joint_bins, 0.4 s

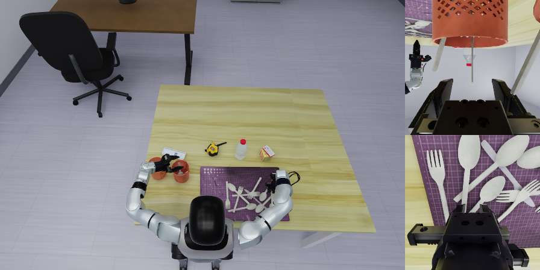R joints -81 -65 110 43 96 61 26, 284 -312 46, 8 5 -100, -8 100 4, 23. L joints -42 65 -42 22 -60 4 -59, 349 169 161, 45 -84 -31, 88 47 -1, 55. Camera -184 20 1184, 57 4 -82, 9 -100 1

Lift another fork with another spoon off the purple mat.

135 115 119 118 146 113 95 78 128 128 128 128 128 128 128 179
